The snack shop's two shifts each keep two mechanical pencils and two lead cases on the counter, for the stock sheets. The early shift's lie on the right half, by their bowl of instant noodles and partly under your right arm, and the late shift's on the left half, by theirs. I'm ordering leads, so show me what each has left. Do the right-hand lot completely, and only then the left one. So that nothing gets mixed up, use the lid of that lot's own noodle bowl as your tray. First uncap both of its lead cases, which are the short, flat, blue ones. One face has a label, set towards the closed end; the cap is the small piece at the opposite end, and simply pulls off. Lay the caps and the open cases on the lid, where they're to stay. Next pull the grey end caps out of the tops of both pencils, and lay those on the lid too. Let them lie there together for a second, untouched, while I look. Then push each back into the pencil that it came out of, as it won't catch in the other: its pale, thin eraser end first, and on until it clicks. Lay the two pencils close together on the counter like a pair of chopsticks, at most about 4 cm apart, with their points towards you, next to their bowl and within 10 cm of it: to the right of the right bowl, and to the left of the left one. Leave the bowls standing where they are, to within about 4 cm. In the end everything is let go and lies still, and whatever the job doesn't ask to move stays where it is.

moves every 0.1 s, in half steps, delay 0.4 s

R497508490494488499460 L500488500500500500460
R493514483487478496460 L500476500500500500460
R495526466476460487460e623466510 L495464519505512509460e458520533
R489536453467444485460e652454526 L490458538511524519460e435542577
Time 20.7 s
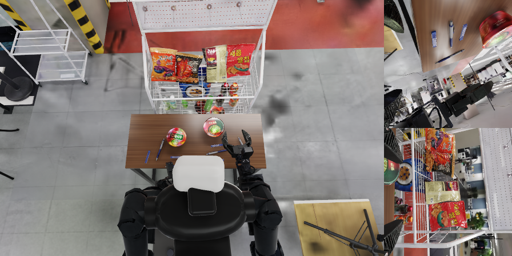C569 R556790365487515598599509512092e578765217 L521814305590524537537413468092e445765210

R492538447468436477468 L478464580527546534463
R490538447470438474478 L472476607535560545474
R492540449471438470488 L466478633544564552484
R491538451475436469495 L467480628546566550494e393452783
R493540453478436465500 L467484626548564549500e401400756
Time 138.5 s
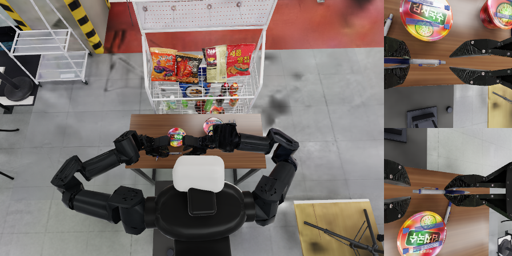C569 R488807332443582499498500600018e599742314 L466809332544590501502500400008e381725277

R484510498
R488510500
R494506501502500498482
R498504502502500498482
R498500502500500500488
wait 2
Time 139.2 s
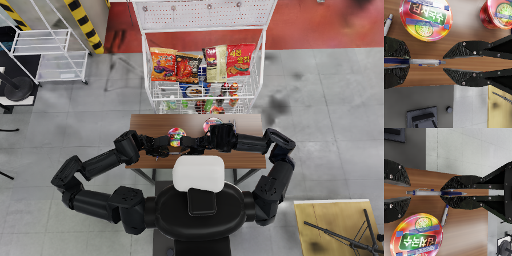C569 R485809331443582499498500600013e597743314 L466809332544590501502500400008e381725277

hold
R504500499
R510500500
R514500500
R516500500
R518500501
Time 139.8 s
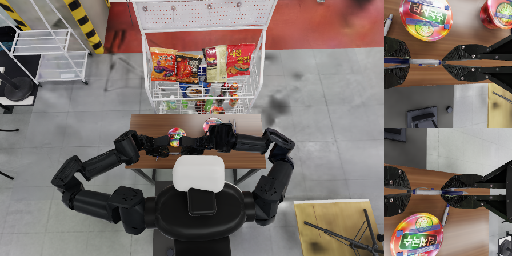C569 R485809332443582499498500600005e597743314 L466809332544590501502500400008e381725277

R514500500
R512500502
R512500502
R510500502
R505498503
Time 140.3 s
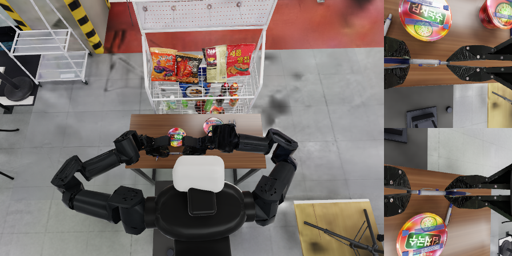C569 R488809332443582498498501600005e599742313 L466809332544590501502500400008e381725277

hold
hold
R501498504
R501498504
hold
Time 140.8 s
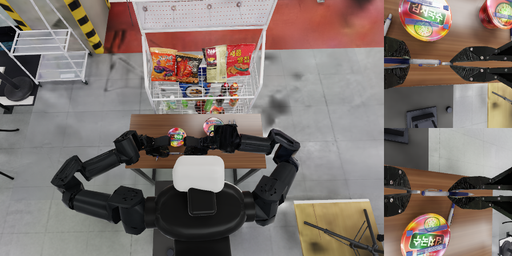C569 R489809332443582498498501600005e599741314 L466809332544590501502500400008e381726277

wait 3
R489498520 L503520491
R475496538 L506538485
R450490570 L513572468
R435488593 L518594459498500502493
R434494601502500502496 L514584459
R442506596 L510560472
R465528560 L503536491
R480542531 L503522493
R497540507e487522492 L504510497
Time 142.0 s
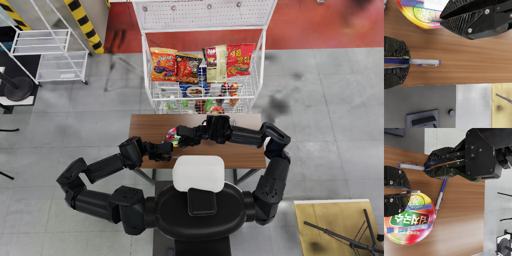C569 R477806350443582499497499600005e589740320 L468825326542591501502500400008e382730277

R497528494e495520491 L504504497
R497512492496500503514 L504502497500500498514
R497504494498500502511 L504502497500500498514
R499504496498500500508 L502502498500500500512
R500504498 L502500498500500500506
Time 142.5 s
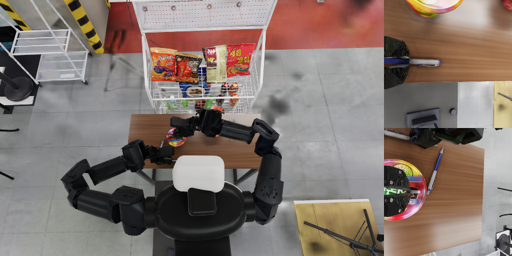C569 R472813359443582500498499600005e580740323 L468830326542591501502500400008e384733277

R499502496
R497502494
R497502496
hold
hold
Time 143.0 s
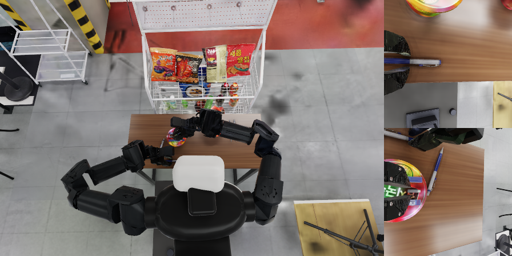C569 R472813359442582499498500600014e580741323 L468830326542591501502500400020e384733276

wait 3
R500486500 L500490500
R500472500 L500480500
R506472489502500500508 L495476505500494500500
R517480479502500500508 L493476509500490500500
R535486448502500498507 L480480517502466500500
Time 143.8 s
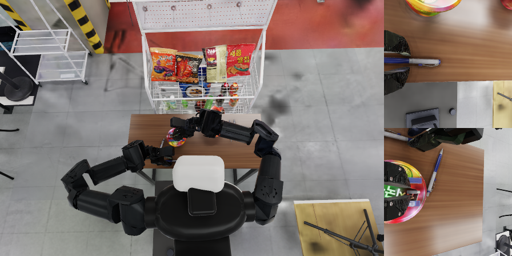C569 R472813358443582498498501600014e581741323 L469830325543590501502500400020e383733276

R547484422 L469484523502444500500
R550482405500498498500 L459488524500432500500
R552482405499498496500 L458490529500426500500
R540486429 L456492527500422500500
R527490451e527514476 L454494527500422500500e502524457
